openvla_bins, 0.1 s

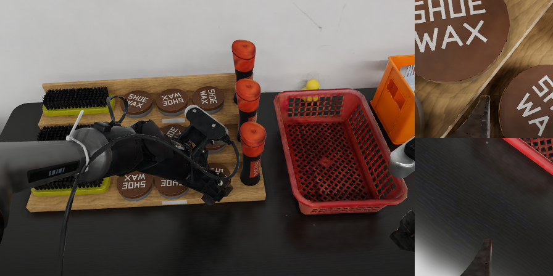R 277 105 450, -9 45 89, 81 -48 33, 82. L 8 69 641, 47 27 84, 64 56 -53, 75. Camera 569, -4 -66 -75

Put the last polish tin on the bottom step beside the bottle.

128 128 128 128 128 128 210 122 126 121 128 125 124 210
